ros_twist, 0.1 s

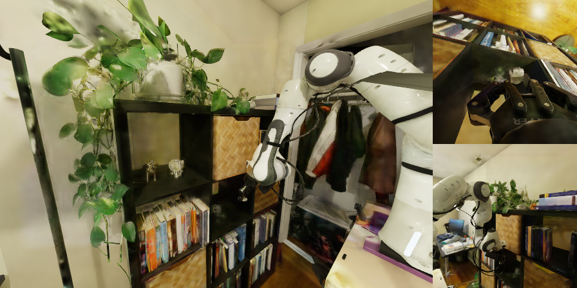R 559 103 -489, 35 5 -94, -19 98 -2, 34. Camera 66 683 -46, 77 -61 -19, -61 -79 2

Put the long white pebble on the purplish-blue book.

twist: {linear: {x: -0.021, y: -0.101, z: 0.201}, angular: {x: 0.12, y: 0.10, z: -0.18}}
gripper: {position: 0.000}
